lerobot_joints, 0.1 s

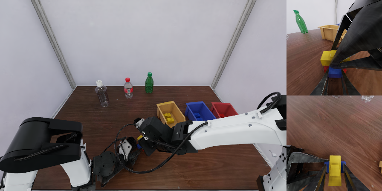R joints 67 106 63 -10 14 19, 215 4 59, 46 45 -77, 69 -72 -1, 40. L joints -72 124 27 83 -25 -6, 197 27 32, 68 -71 -21, -72 -69 1, 26. Camera -80 6 575, 77 0 -63, 0 -100 0
{"right_j1.pos": 67.4, "right_j2.pos": 105.8, "right_j3.pos": 63.3, "right_j4.pos": -9.8, "right_j5.pos": 14.2, "right_j6.pos": 18.9, "right_grip.pos": 43, "left_j1.pos": -72.1, "left_j2.pos": 124.1, "left_j3.pos": 27.1, "left_j4.pos": 83.5, "left_j5.pos": -24.9, "left_j6.pos": -6.2, "left_grip.pos": 28}

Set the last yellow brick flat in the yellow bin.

{"right_j1.pos": 67.4, "right_j2.pos": 105.8, "right_j3.pos": 63.3, "right_j4.pos": -9.7, "right_j5.pos": 14.1, "right_j6.pos": 18.9, "right_grip.pos": 38, "left_j1.pos": -72.1, "left_j2.pos": 124.1, "left_j3.pos": 27.1, "left_j4.pos": 83.5, "left_j5.pos": -24.9, "left_j6.pos": -6.2, "left_grip.pos": 0}
